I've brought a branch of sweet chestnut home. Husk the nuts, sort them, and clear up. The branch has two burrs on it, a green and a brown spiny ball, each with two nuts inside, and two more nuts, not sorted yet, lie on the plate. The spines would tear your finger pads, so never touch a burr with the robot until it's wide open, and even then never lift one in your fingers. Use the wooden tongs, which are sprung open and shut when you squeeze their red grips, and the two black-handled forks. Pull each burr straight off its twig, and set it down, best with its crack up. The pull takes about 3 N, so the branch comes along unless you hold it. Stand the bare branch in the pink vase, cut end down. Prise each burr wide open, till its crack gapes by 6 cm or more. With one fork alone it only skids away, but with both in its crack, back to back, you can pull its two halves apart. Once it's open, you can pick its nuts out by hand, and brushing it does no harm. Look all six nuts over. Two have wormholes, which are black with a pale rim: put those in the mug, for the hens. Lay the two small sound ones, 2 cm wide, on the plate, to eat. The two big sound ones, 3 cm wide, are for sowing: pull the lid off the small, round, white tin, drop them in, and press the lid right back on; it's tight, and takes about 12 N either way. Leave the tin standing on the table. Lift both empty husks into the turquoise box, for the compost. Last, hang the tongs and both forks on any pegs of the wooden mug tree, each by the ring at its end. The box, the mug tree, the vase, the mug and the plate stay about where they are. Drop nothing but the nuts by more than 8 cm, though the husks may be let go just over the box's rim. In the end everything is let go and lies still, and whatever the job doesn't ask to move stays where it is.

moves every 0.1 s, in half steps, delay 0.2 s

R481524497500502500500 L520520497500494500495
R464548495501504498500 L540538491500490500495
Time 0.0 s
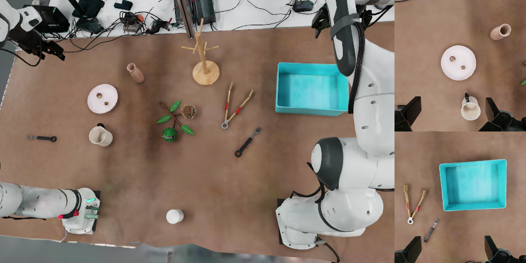C572 R583687380495600494599504483089e573651273 L321704394500600501599500488089e307648276

R447568493503506499500 L560556488500484500500
R450558488504506497500 L557548489500486500500
R447558480504508497500 L560550488503484499495
R449558476505508498500 L560550488503482499495
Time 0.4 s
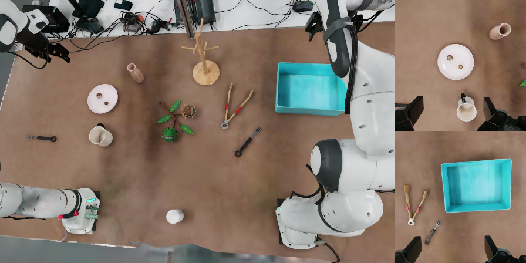C572 R577696382495600494598504483089e572650271 L326711393500600500600500492084e308648276

R446564474506510496500 L565556488503480499500
R456554475505508496500 L554546487503484499500
R454556476505508496500 L556546486503484499496
R453560478506510496500 L558548487504482500500
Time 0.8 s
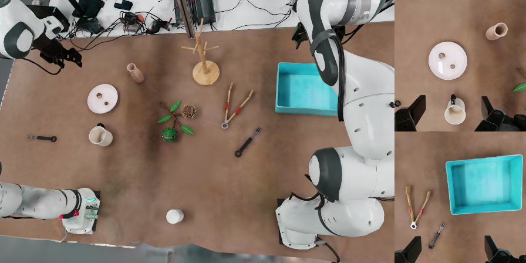C572 R569705381495600495598504481089e570648267 L335719392500600499600500500079e309648276

R450566479506510496500 L563554487504480500500
R461554480505508496500 L553546489503484499500
R459556479505508496500 L555548490503484499495
R455558482506510496500 L556550491503482499495
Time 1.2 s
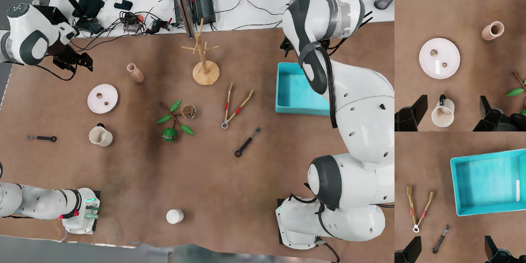C572 R562714380495600496598504478089e569647264 L342725390500600500600500507075e311648276

R451564482507510495500 L564556490503480499495
R460552482505508494500 L556548493503484499500
R458554481505508494500 L558550492503484499495
R457556483507510495500 L560552493503482499495
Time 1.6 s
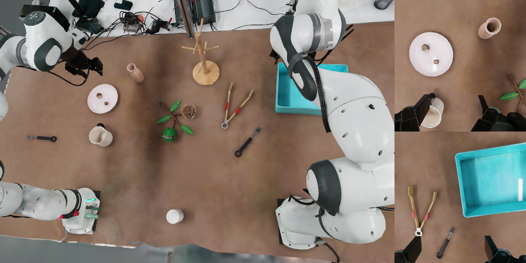C572 R554723378495600497597504476089e568647262 L350733388500600499599500514070e312648276

R455562483507510495500 L565556491503482499500
R466550483505508494500 L555546494503484499500
R463552484505508494500 L555548494504484502495
R460556486507508495500 L557550493504482502495
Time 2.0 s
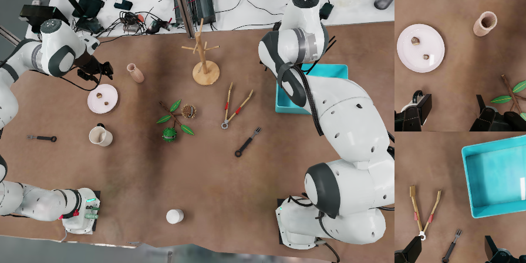C572 R546734377496600498596503473089e566647262 L360742386500600499597500523065e314649279

R455564488507508495500 L562556493504482502500
R463552488505508494500 L552546495504484502500
R462556492505508494500 L553548498504484502495
R458560494505508496500 L555550499504484502495
